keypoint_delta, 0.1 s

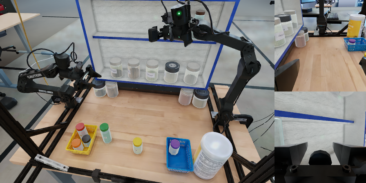R 86 267 749, -52 22 83, -85 -3 -52, 58. L -227 483 648, 97 18 -17, -17 -1 -99, 79. Camera 740, -1 66 75, 100 2 0

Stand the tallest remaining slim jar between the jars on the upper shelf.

R447532494462499490471497463 L500500500499500496501500505
